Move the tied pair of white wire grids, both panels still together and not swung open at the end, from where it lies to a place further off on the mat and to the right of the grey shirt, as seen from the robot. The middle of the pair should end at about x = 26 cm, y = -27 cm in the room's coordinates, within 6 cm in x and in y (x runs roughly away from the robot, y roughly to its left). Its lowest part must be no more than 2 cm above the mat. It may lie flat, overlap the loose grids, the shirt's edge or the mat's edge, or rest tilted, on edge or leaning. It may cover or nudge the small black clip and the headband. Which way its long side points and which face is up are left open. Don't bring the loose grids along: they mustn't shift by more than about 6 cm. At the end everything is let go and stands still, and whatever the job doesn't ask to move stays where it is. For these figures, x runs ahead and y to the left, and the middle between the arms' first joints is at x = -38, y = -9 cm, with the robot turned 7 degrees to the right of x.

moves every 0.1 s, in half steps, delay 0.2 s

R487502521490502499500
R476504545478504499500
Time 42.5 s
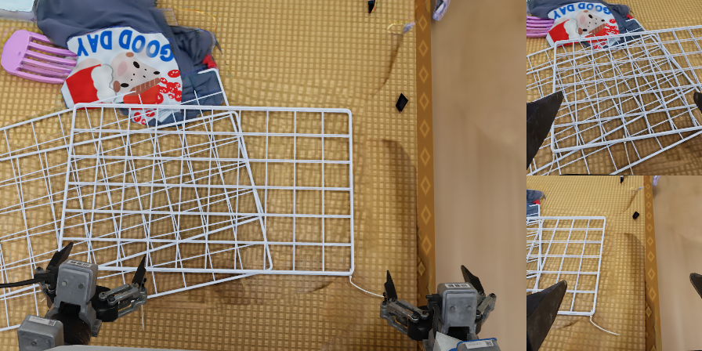C572 R555741298496560580600498507102e570661154 L449742304516557581598502480101e417661162

R459490568478504501500e500586580
R454490570476504501500e568582616
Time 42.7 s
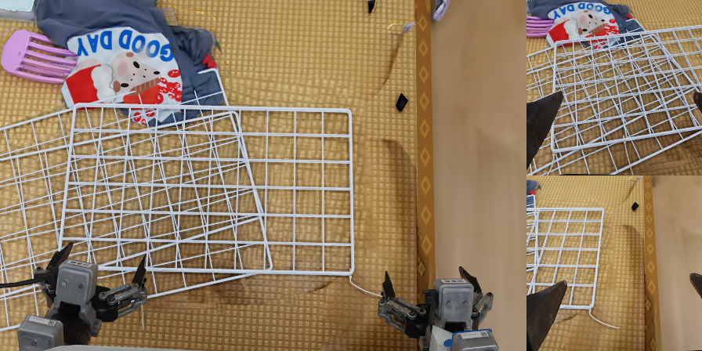C572 R553744300498568573600498506102e570666158 L449742304516557581598502480101e417661162

R459494556482500501500
R457496554482498497493
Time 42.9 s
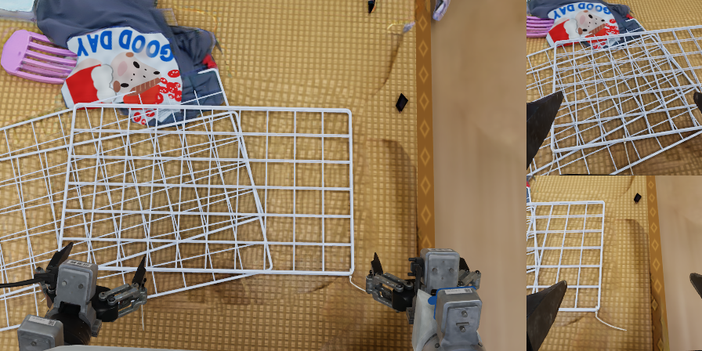C572 R550744305499573568600499503102e572672165 L449742304516557581598502480101e417661162

R453510550474500497493e633522711
R458506548478498497495e581518684
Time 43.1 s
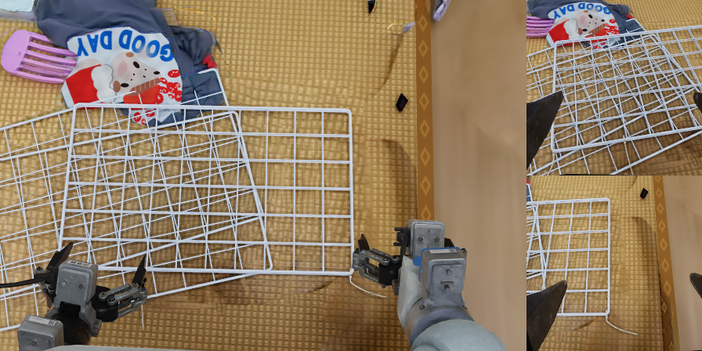C572 R546744310499578563600500502101e585677180 L449742304516557581598502480101e417661162

R459508552478500495500e534518668
R451516550474502497500
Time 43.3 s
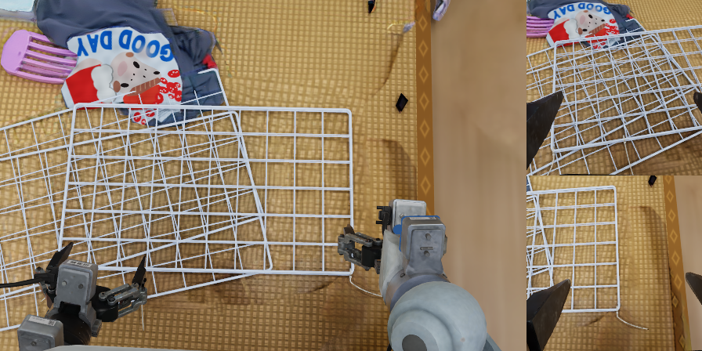C572 R541745313499583555600501501096e596680198 L449742304516557581598502480101e417661162

R460510548482502497500
R460514544488502497500e473514595
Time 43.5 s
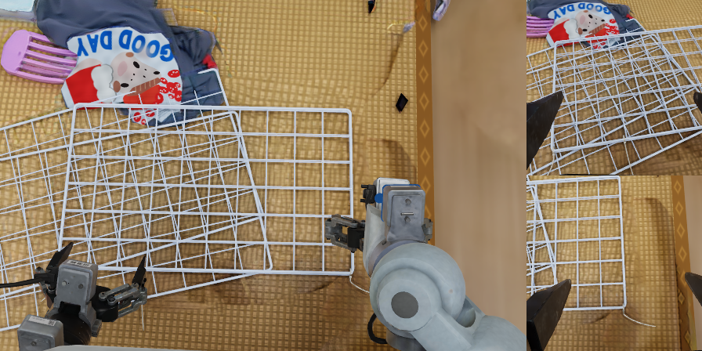C572 R537747317500589546600500500095e599681214 L449742304516557581598502480101e417661162

R450524538488502499500e466512586
R448524539490500499500
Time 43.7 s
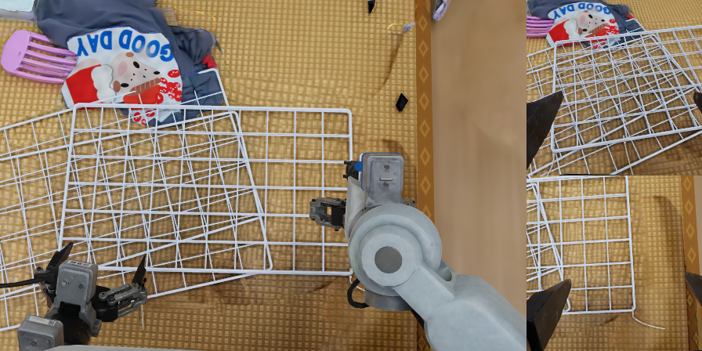C572 R532748321501591541600499499095e596684226 L449742304516557581598502480101e417661162

R450530538
R448536533e469502561
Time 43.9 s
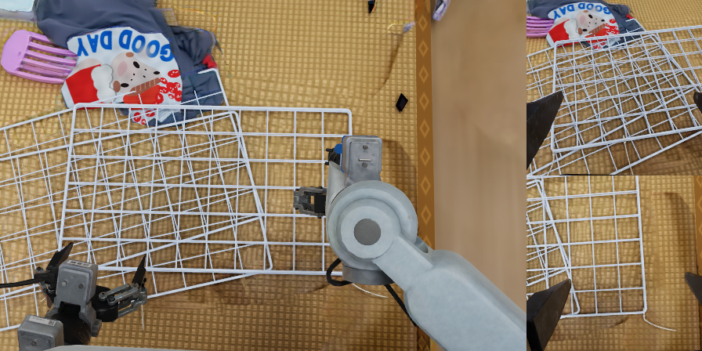C572 R527750325501593537600499499095e592685234 L449742304516557581598502480101e417661162

R444538531e475494565
R469522522
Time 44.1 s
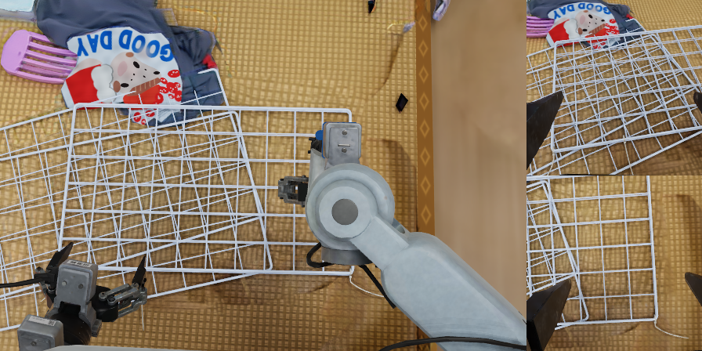C572 R520754329501593536600500499095e587686241 L449742304516557581598502480101e417661162

R465528518
R457540522e475494549
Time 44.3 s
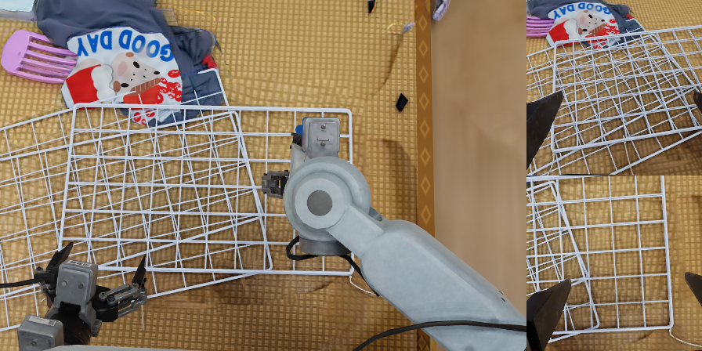C572 R516756332501593536600499499095e585686246 L449742304516557581598502480101e417661162

R443546521e471490559
R473530517
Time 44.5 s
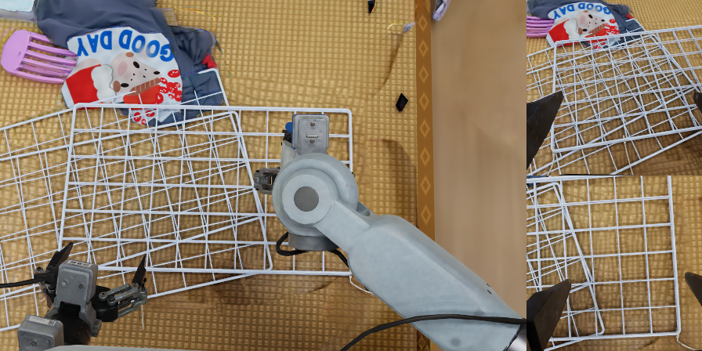C572 R511760334501593536600500499095e582686250 L449742304516557581598502480101e417661162

R473536513
R465548514e474492539
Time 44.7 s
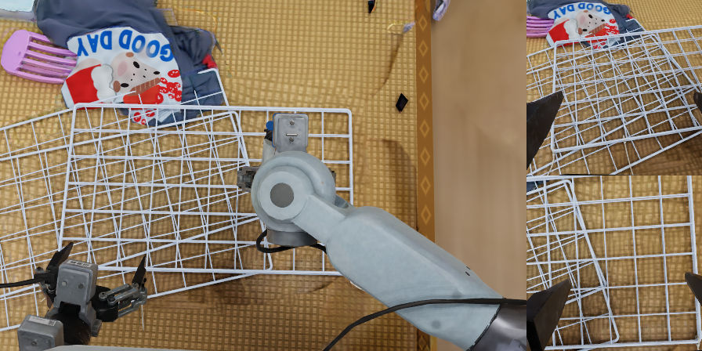C572 R507764336501593536600499499095e580686254 L449742304516557581598502480101e417661162

R457554512e470490547
R477536513
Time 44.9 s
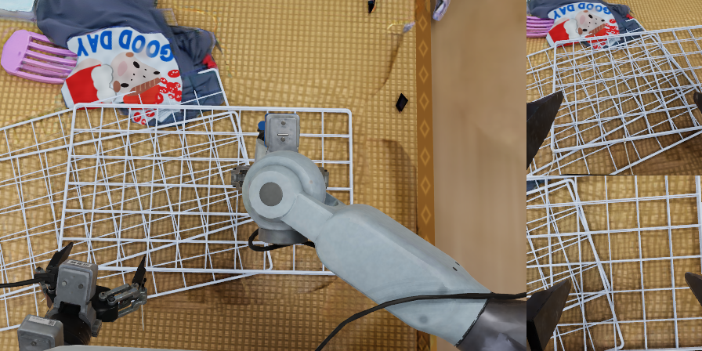C572 R505767337501593536600499499095e578685256 L449742304516557581598502480101e417661162

R486534507
R486534505
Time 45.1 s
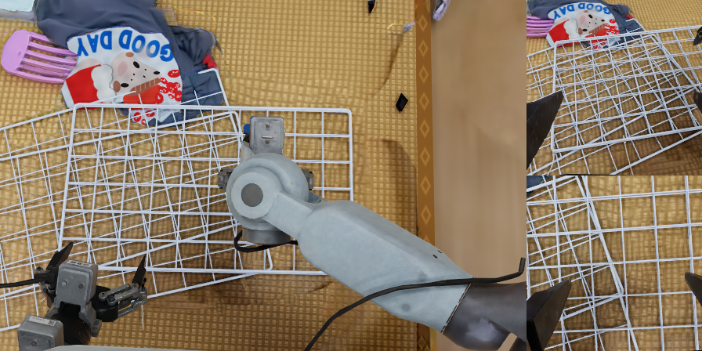C572 R500772338501593536600499499095e574685260 L449742304516557581598502480101e417661162

R488534501e487492521
R490528501e493490524
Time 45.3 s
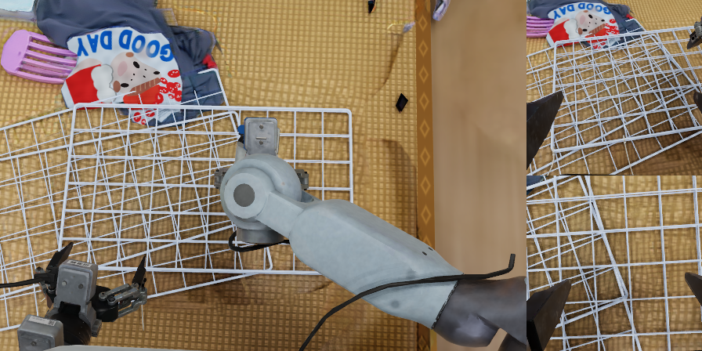C572 R499775339501593536600499499095e573685261 L449742304516557581598502480101e417661162

R494520504
R492516502
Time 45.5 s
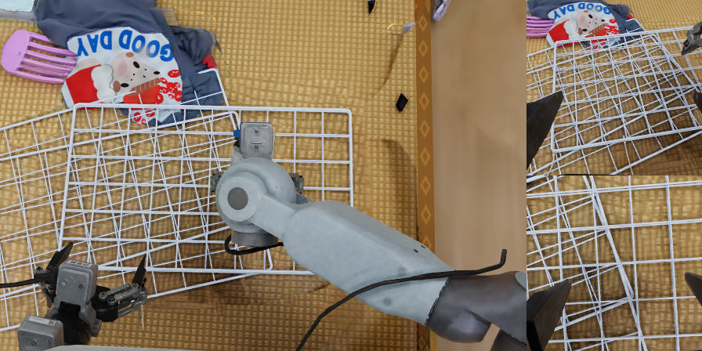C572 R498779339501593536600499499095e571684263 L449742304516557581598502480101e417661162

R494514502
R494514502
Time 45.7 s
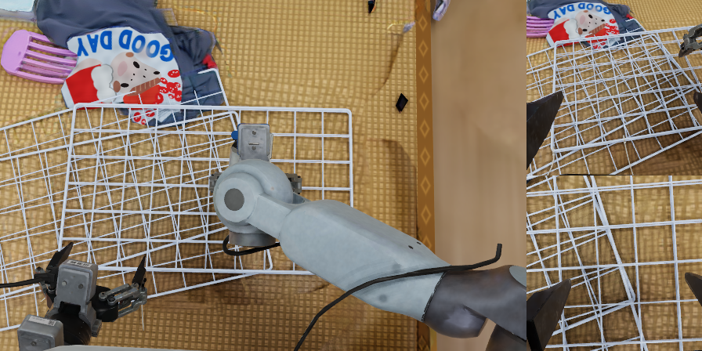C572 R497780339501593536600499499095e570684264 L449742304516557581598502480101e417661162

R492514502
R492514500e493494514
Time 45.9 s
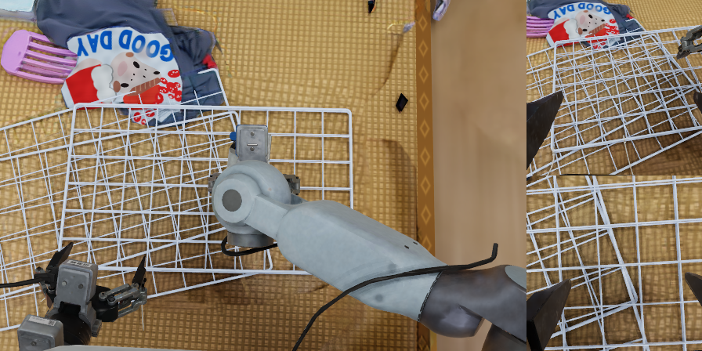C572 R496782339501593536600499499095e569684264 L449742304516557581598502480101e417661162

R496510500e499492516
R500502504
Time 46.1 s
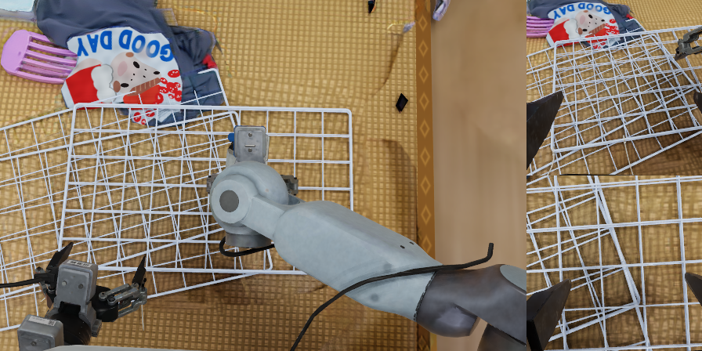C572 R496783339501593536600499499095e569684265 L449742304516557581598502480101e417661162

hold
hold
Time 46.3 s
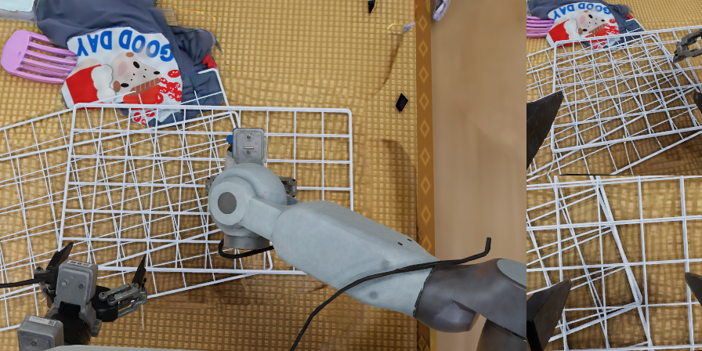C572 R496783339502593536600499499095e569683266 L449742304516557581598502480101e417661162

hold
hold
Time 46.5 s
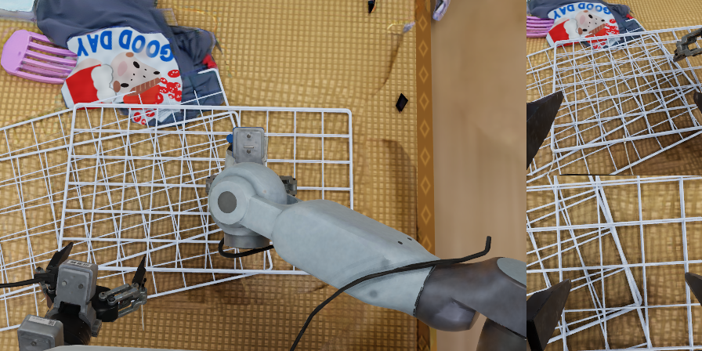C572 R496783339502593536600499499095e569683266 L449742304516557581598502480101e417661162

R500516508506500500481
R499534516512498501481
R503550512510498499473
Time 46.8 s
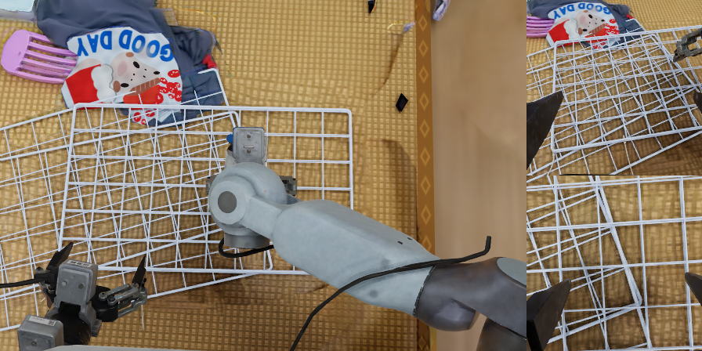C572 R495784340501593537600499499093e569683266 L449742304516557581598502480101e417661162

R506556506508498498483
R506544506506498498490
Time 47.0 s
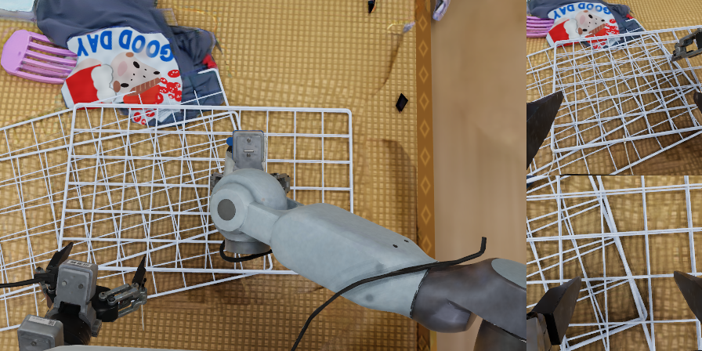C572 R495787342500591541600500500077e567683266 L449742304516557581598502480101e417661162

R508536504
R504528508
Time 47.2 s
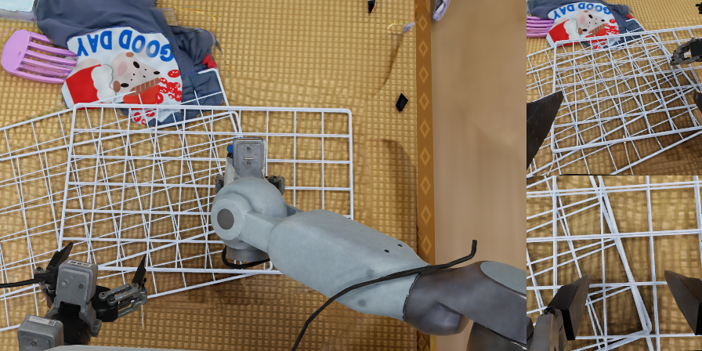C572 R495792344500590544600500501065e565684266 L449742304516557581598502480101e417661162

R501526510
R503520510
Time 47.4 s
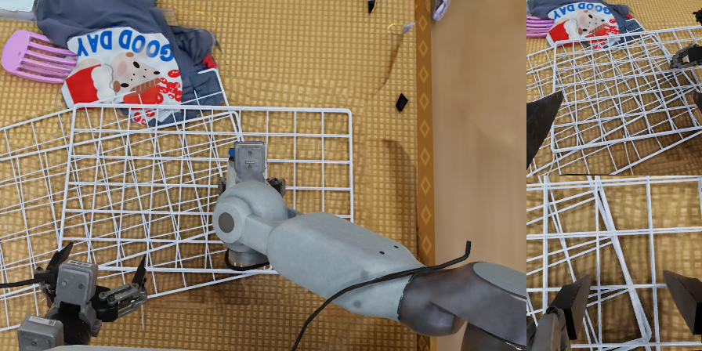C572 R495796344500590544600499501064e563684266 L449742304516557581598502480101e417661162

R506516506
R504510502498500498495
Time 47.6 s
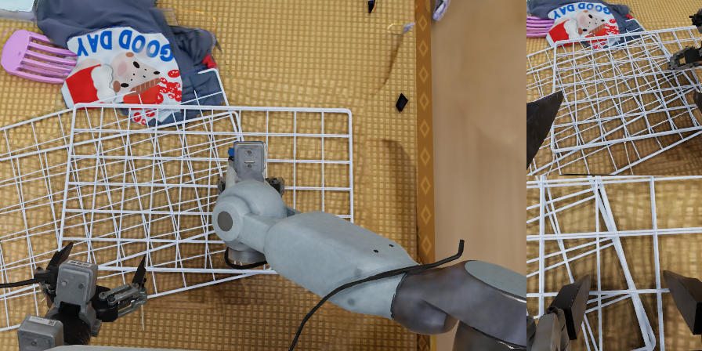C572 R495797345500590544600499501064e562685266 L449742304516557581598502480101e417661162

R504506500498500498495
R502502498
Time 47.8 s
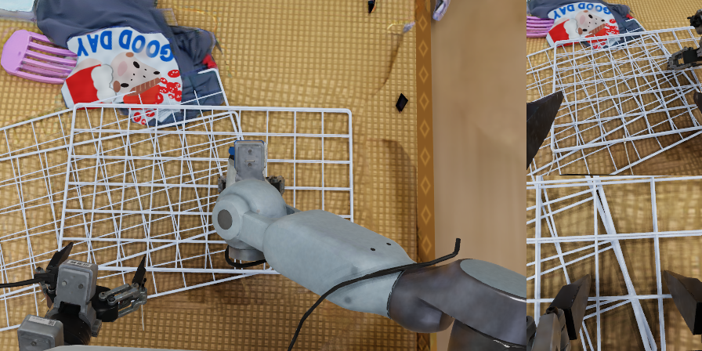C572 R495798346501590545600499501063e561685267 L449742304516557581598502480101e417661162

R502502496
R502502496
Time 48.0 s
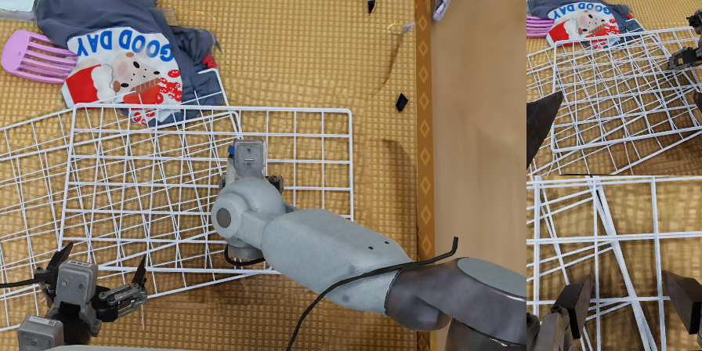C572 R495799346501590544600499501060e560684267 L449742304516557581598502480101e417661162

R502502496
R502502498500500500460
R502502498500500500460
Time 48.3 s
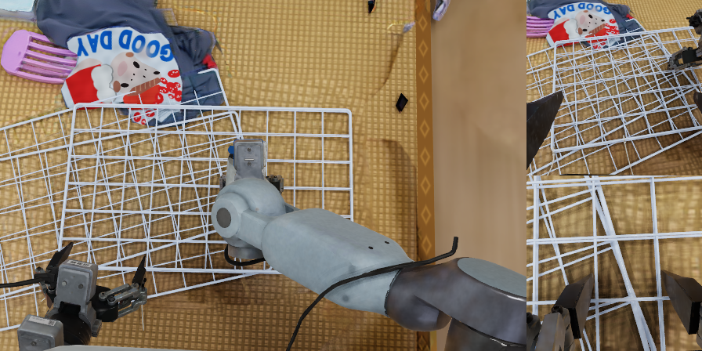C572 R495799346501590544600499501060e560684267 L449742304516557581598502480101e417661162

R502502498500500500460
R502502498500500500460
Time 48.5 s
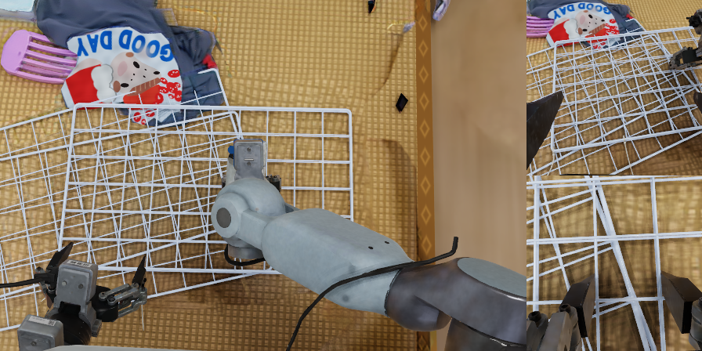C572 R495799346501590544600499501053e560684267 L449742304516557581598502480101e417661162

R502502498500500500460
R502494498
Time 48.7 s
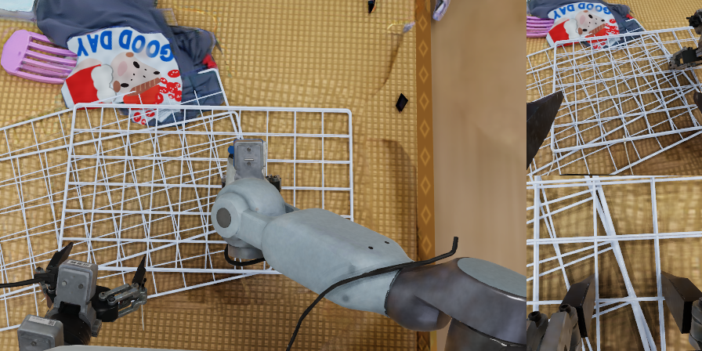C572 R495799346501590544600499501053e560684267 L449742304516557581598502480101e417661162

R502486498
R498470502
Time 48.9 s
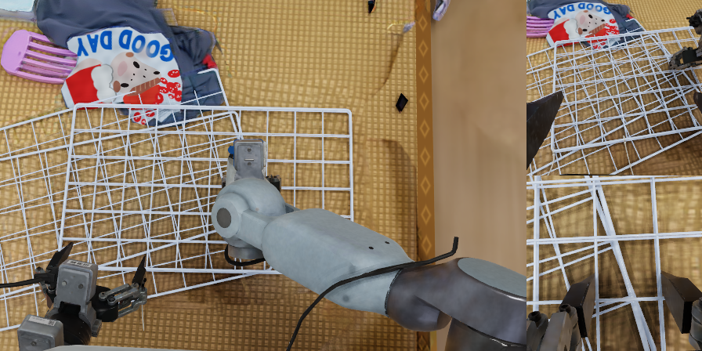C572 R495799346501590544600499501053e561684267 L449742304516557581598502480101e417661162

R494456506
R487446511
